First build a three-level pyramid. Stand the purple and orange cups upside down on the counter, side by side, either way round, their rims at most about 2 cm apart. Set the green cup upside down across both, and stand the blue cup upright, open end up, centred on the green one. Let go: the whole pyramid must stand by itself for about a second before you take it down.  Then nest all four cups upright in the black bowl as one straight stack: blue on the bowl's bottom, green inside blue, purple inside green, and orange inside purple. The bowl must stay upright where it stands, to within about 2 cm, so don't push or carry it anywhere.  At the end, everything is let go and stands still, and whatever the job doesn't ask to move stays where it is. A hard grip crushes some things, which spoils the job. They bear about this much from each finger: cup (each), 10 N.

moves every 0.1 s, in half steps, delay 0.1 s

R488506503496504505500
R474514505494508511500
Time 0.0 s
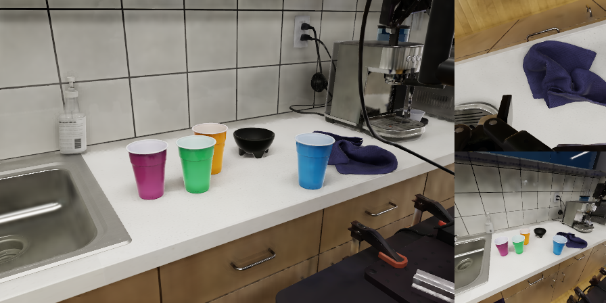C520 R602517451513598518404516478087e618427325

R436530514483524525500
R403544523472538539500
R368556539459554552500
R348566552447566558500
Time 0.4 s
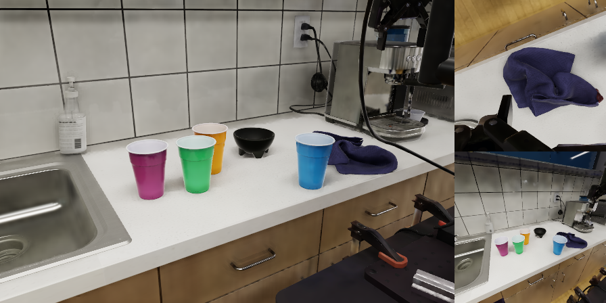C520 R593521450500600509401501488087e617425331

R338572559436574559500
R335576562429576556500
R333576565423574549500
R332574567420572547500
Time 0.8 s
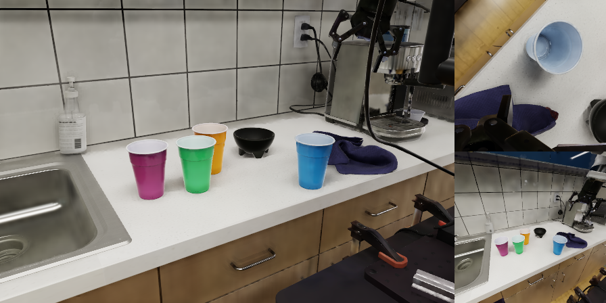C520 R569531455467593487409471528087e611421356

R330572568420566541500
R330572568419562539500
R329572570423556534500
R326572567426550533500
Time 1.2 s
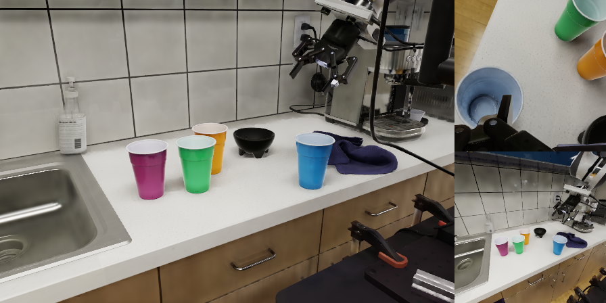C520 R545542462438573471433471569087e599426383

R326572564433544531500
R327572563435538531500
R346564558446532527500
R367554554453526524500
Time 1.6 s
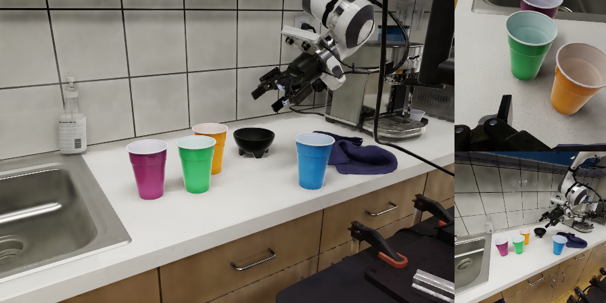C520 R516555469419549467457490590087e587440404

R407534542468518515500
R440516535479510511500
R469498527487506507500
R483486522491504505500
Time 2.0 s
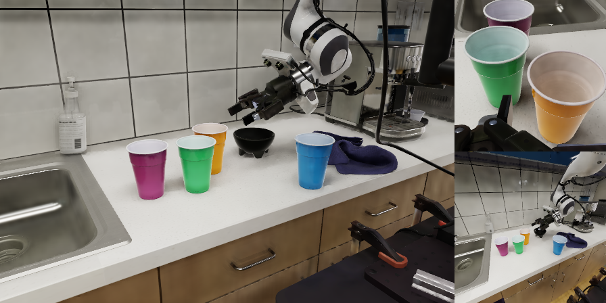C520 R506562472415541467463498593087e582449412

R492482517494504505500
R493482512494502505500
R493484509494502505500
R492486507494502505500
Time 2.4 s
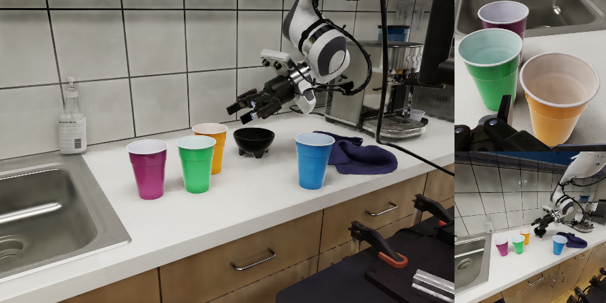C520 R505561474414540467464499593087e582450413

R494492508495502504500
R496496505
hold
hold
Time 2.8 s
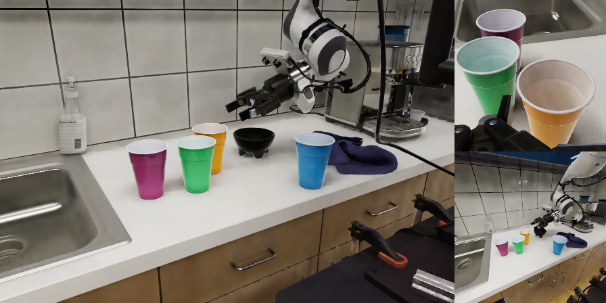C520 R504560475413538467465501594087e583451414

hold
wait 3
R498510499
R496520499
R490540497
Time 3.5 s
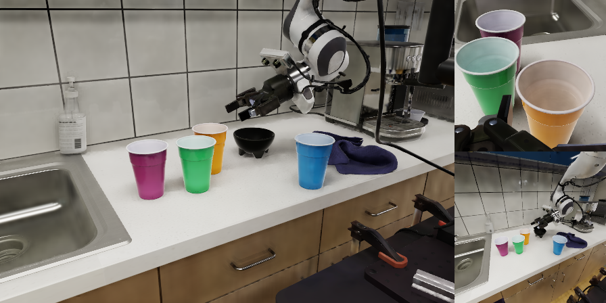C520 R504560475413537467465501593087e582451414

R484558498
R474572495
R464582495
R452582490507500498500
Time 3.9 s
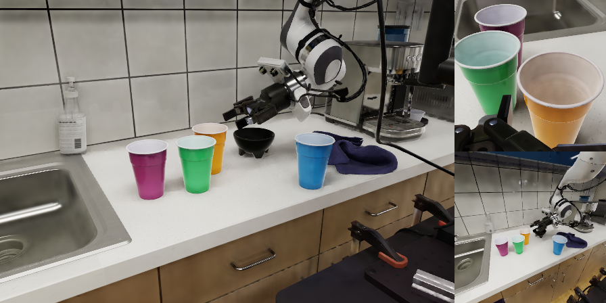C520 R501566473413536466465503593087e581455417

R443576489507500498500
R441564487508500496500
R444554487508500496500
R456540491509500495500
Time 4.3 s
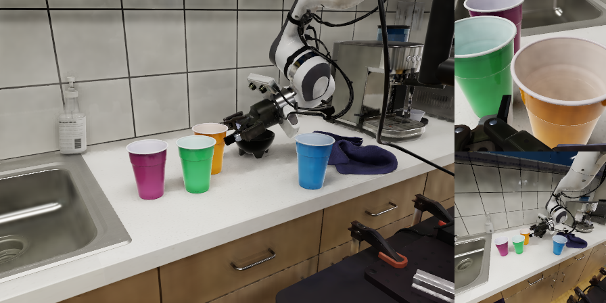C520 R494576470413535466465504594087e578461419

R468530495511500496500
R482522501511500496494
R492518504509500495494
R498516503508500496495
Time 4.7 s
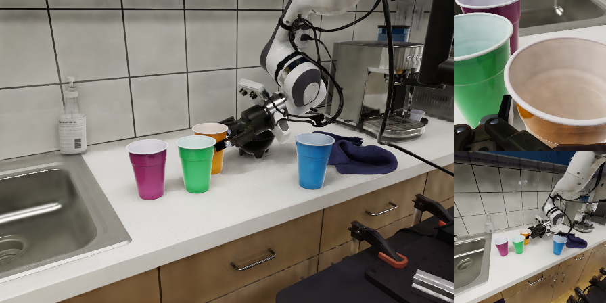C520 R489578469413535466465503594083e575463420

R499516502508500496500
R499476502508500496500
R499434502508500496500
R482402519531494509500
R466380534552488521500
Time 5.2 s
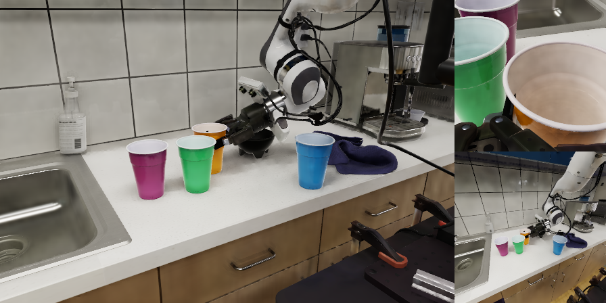C520 R488575471412535467465501594080e575462419

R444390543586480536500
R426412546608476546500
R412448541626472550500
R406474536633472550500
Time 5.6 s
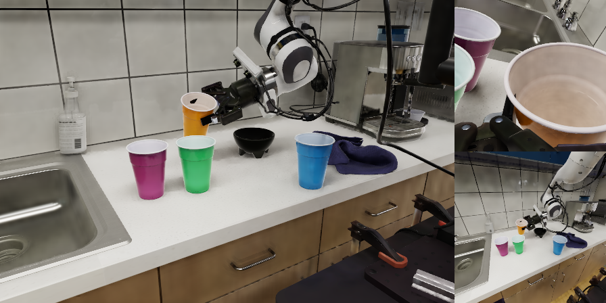C520 R479558477409530471460456581080e576458417

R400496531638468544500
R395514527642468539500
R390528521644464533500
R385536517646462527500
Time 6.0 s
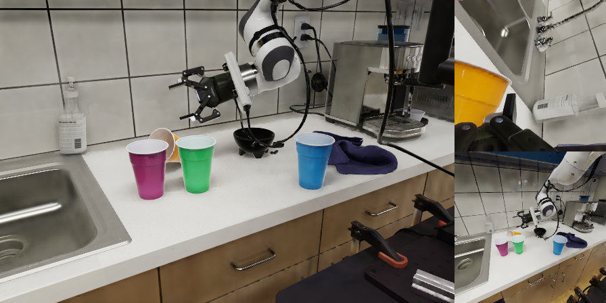C520 R465555481406525475469409526080e573462417

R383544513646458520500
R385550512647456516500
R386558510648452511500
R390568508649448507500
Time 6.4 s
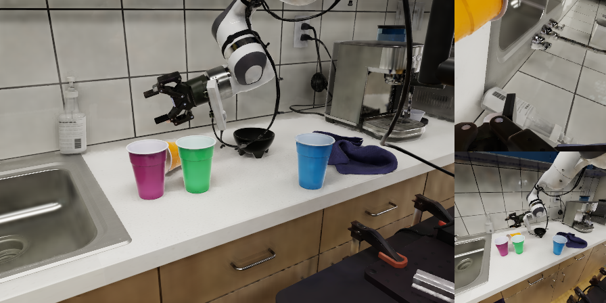C520 R448559481408530477483413453080e564470417

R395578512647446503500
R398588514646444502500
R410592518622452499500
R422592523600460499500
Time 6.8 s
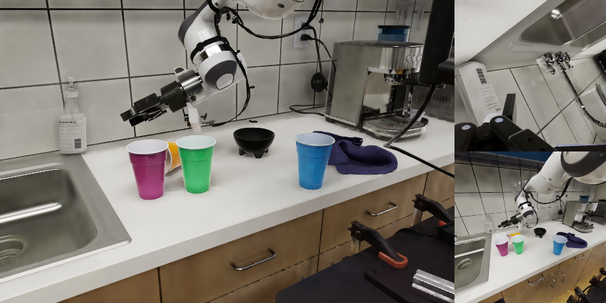C520 R433568480412542480504464407080e555481415

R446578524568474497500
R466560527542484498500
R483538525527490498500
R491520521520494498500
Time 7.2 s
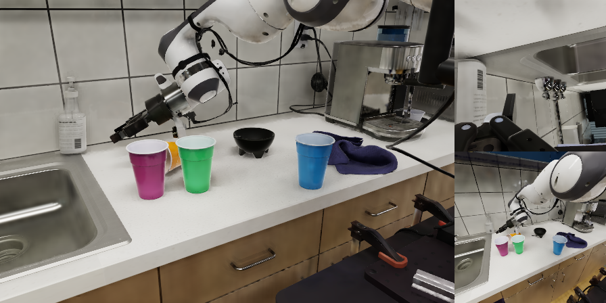C520 R425578481414548482516492402080e550494413

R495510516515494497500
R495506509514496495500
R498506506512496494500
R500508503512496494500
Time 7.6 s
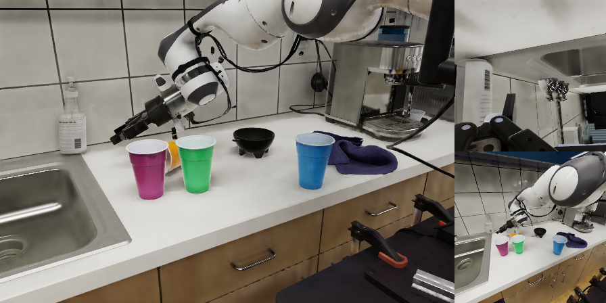C520 R424579483414547483517496402080e549497413

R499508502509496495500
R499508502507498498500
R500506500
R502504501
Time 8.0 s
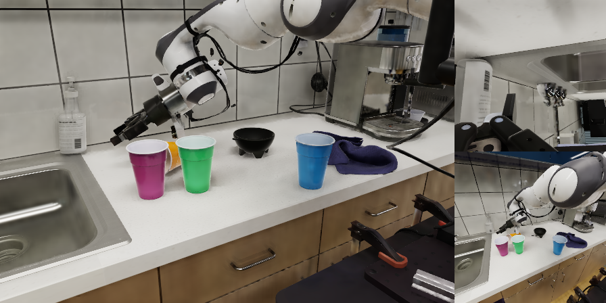C520 R424580483415550484519499402080e549498413

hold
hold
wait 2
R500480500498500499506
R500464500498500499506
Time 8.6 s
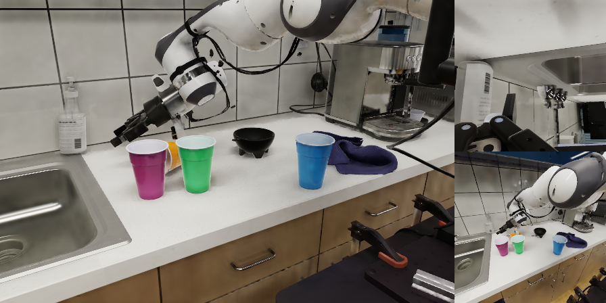C520 R424581484415550484519500402081e549498413

R501424498498500499505
R502388497
R530378488497486500500
R558384474499472502500
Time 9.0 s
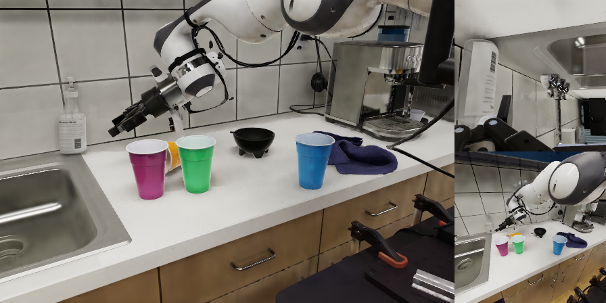C520 R422571486414549485519503402087e549495413

R606414468504442495500
R645440471511420489500
R663470480522412474500
R660490493532412462500
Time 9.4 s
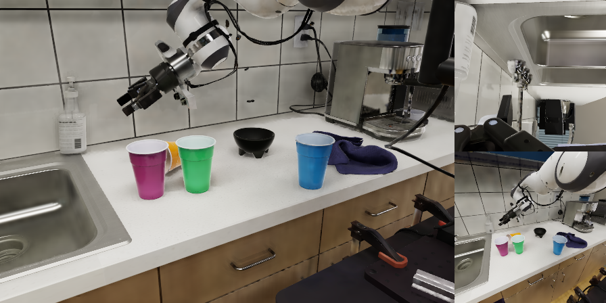C520 R434559484423553465545508411087e554487416

R647518493543420448500
R636544492551424438500
R608560485544440443500
R586564481535454451500
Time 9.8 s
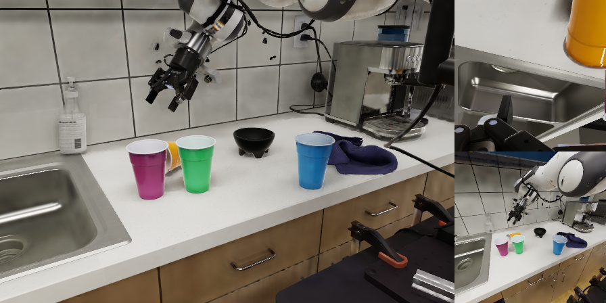C520 R459561485457578455578508438087e557489419

R557550479520472468500
R545536482509484482500
R534518489502492491500
R531506493
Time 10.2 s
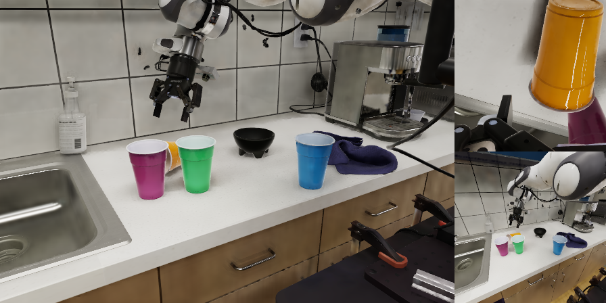C520 R465569483477589461587501452087e553489415

R525494494
R519490492
R517488491
R516488489
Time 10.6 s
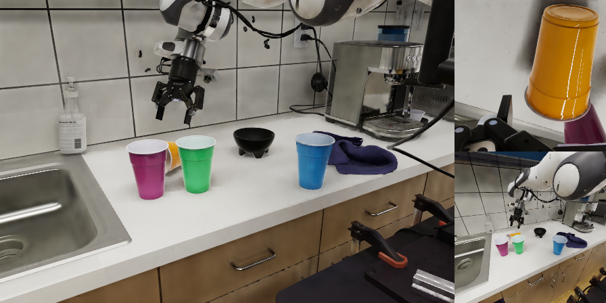C520 R466570483478590462588501452087e553488415

R516492489
R515500487
R514510485494502498500
R510516487
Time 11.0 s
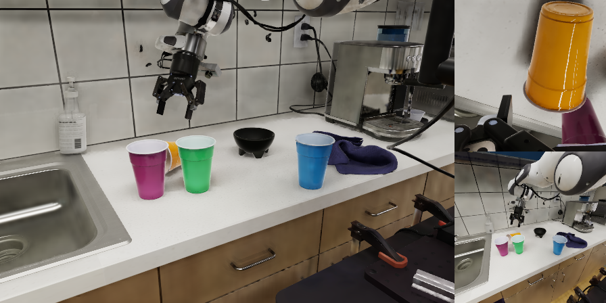C520 R467567483478590462588501453087e553485415

R503516492
R496510495
R493502499
R493498502
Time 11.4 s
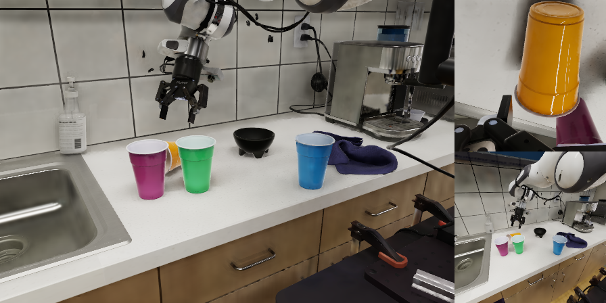C520 R469569481479589460588499452087e553484414

R496496505
R496496505
R499498504
R499498504
R499500504
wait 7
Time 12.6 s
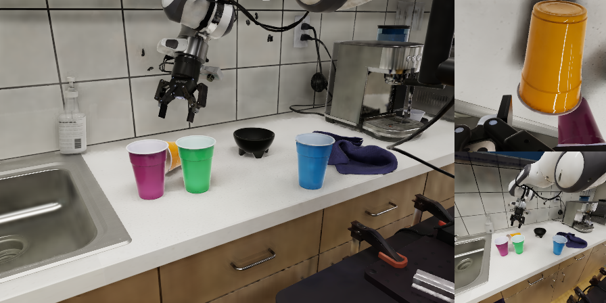C520 R468568482478589461588500452087e553484414

hold
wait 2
R498516493
R497526490498504499500
R494546482500506500500
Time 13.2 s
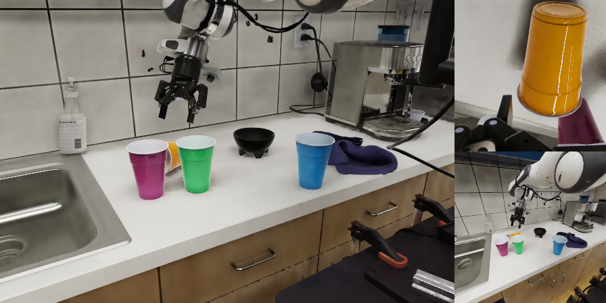C520 R468569482479589460588500452087e553485415

R490562477500508500500
R489572469500508500500
R485574463500506500500
R487564465
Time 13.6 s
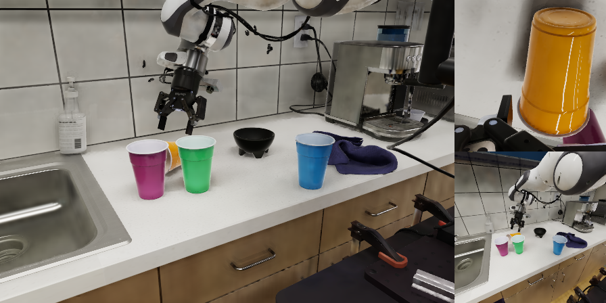C520 R467578480478589461587500450087e552486414

R487550467
R491532475
R495518484
R496508489502502501486
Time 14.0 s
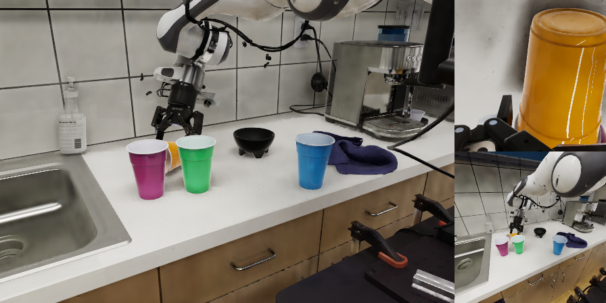C520 R466586476478589461586499449087e551488413

R499502492502502501486
R499504492502502501488
R497506490
R499510489
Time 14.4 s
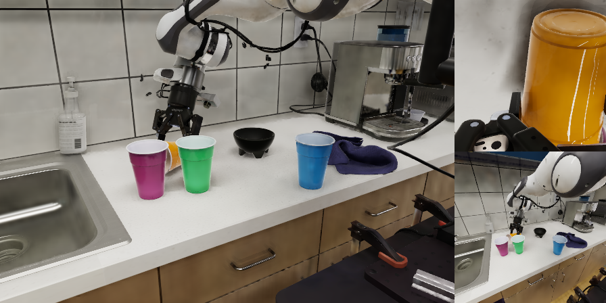C520 R465587476478589461586499449072e551488413

R500514487
R501516488
R500516490
R500514490
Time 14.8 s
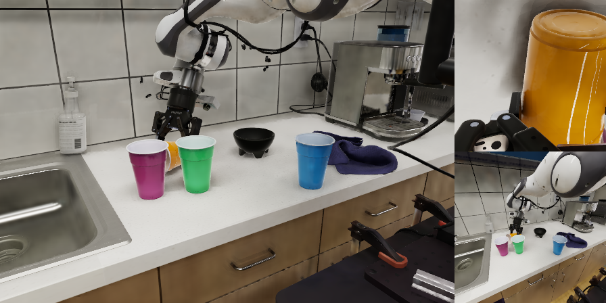C520 R465588475478589461586499449072e550488413

R501514493
R501512493
R501510493
R501510493
R501510493
R501510493
R501510493
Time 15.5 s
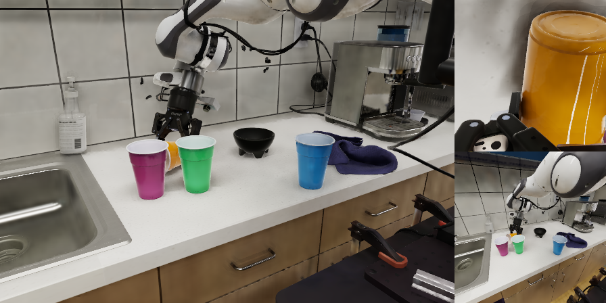C520 R465589475477589461586499448073e550488413

R502508494
R502508494
R505506494
R505506494
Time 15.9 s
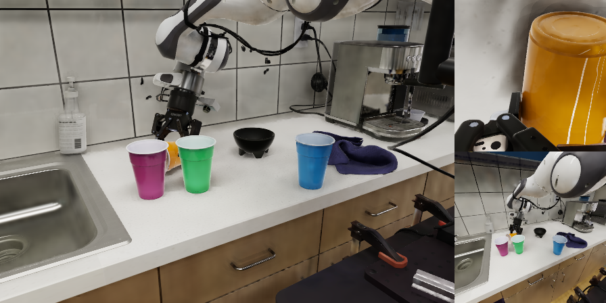C520 R464589475476589461586500448073e550488413

R505506494
R505506494
R505504494
R505504494
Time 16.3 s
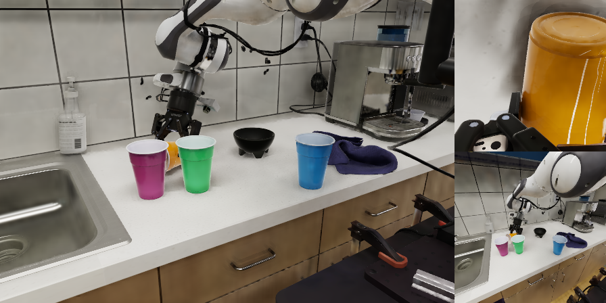C520 R464589475476589462586501448073e550488412

R505504494
R505504494
R505504494
R506502495
R505502496
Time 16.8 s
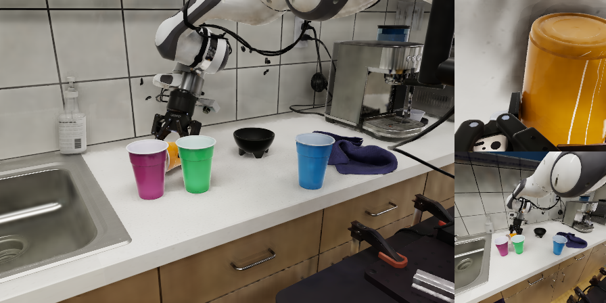C520 R464590475476589462586500448073e550487412

R505502496
R506500499
R504500501
R503500502
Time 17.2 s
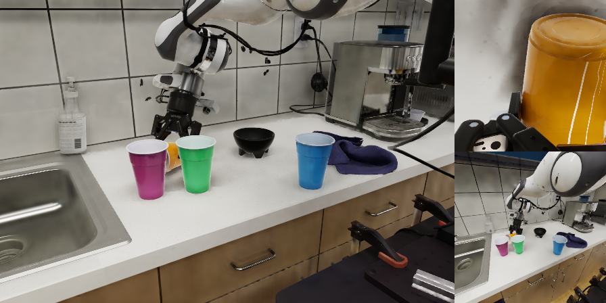C520 R464590474477589461586500448073e550487412

R503500502
R503498502
R503498502
R503498502
R503498502
R503498502
R502498504500500500514
R502498504500500500514
R500496503500500500512
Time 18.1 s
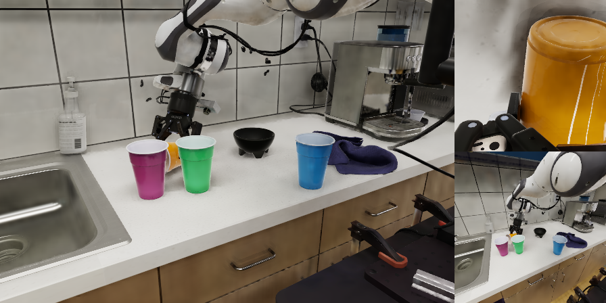C520 R465591474477589461586499449079e550487412

R495490504
R490488503
R490488503
R490488503
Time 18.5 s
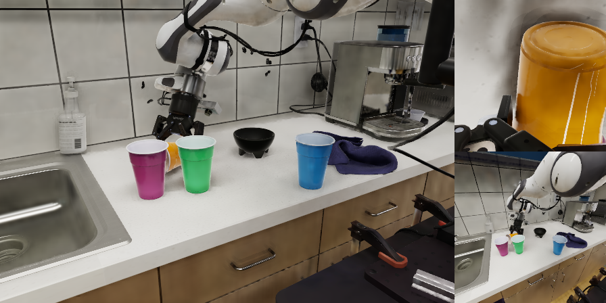C520 R466591474478589461586499449087e550487412

R492490504
R493494502
hold
hold
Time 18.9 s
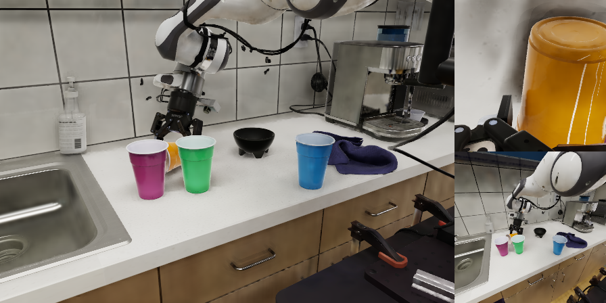C520 R465590475477590462586500449087e550487412

R500500497
R501496496
R501488496
R499482494
R499478494498504499500
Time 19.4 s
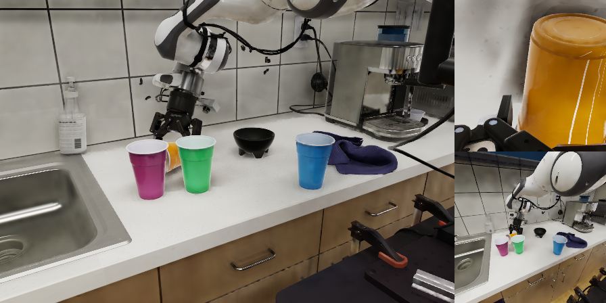C520 R464589474477589462586501449087e550486412

R501478493
R503482492497502498486
R506488492497502498486
R509494492497502498488
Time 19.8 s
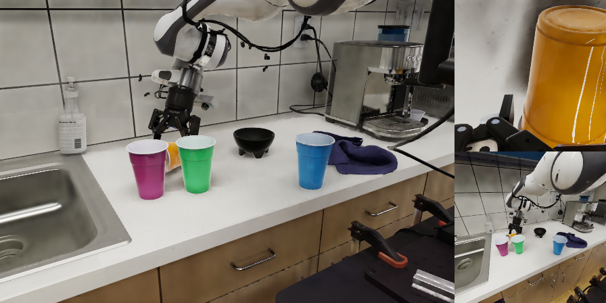C520 R463587475476589462586501448079e550486412

R509496492
R509496492
R509496492
R509496492
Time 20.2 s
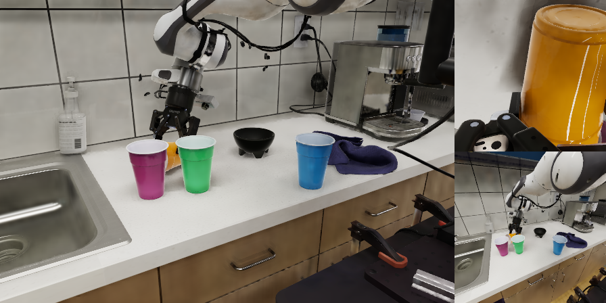C520 R463587474476589462585501448072e550485412

R508496493
R506496495
R504498498
hold
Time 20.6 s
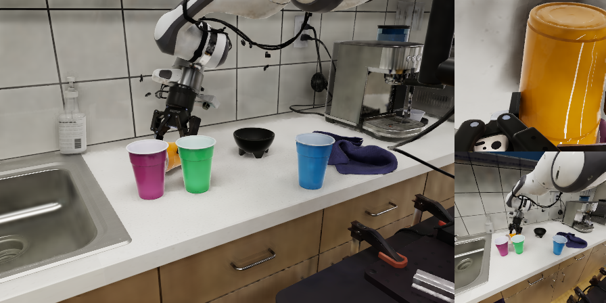C520 R464586474476589461585500447072e550484412

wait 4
R497502500
R494502501
R494504501
R496508502
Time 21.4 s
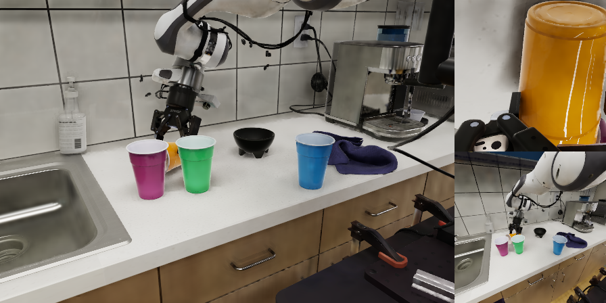C520 R464586473477589461585499448072e550484411

R498512503
R498514503
R498518503
R496520505
R495520506
